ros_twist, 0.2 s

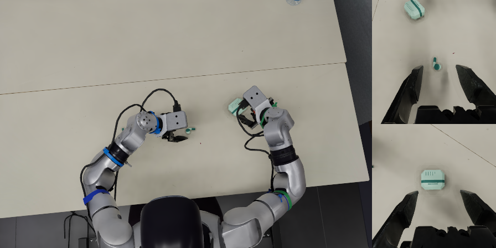R 337 -251 57, 43 28 -86, 56 -83 1, 71. L 297 -43 50, -3 -71 -71, -100 2 2, 53. Camera 91 -23 1089, 21 -3 -98, -11 -99 0

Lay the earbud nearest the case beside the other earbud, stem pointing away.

right_twist: {linear: {x: -0.008, y: -0.024, z: 0.027}, angular: {x: 0.00, y: 0.00, z: 0.00}}
right_gripper: {position: 0.072}
left_twist: {linear: {x: 0.007, y: -0.022, z: -0.060}, angular: {x: -0.01, y: -0.01, z: 0.00}}
left_gripper: {position: 0.052}
